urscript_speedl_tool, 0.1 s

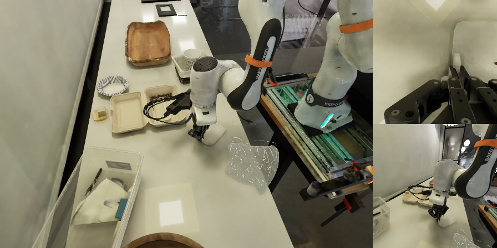R 57 701 540, 0 100 0, 63 0 78, 8. Camera 716, 0 75 66, 100 0 0

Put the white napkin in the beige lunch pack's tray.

speedl(in_tool([-0.004, 0.000, -0.177, 0.00, 0.00, 0.00]), a=5)
rq_move(255)
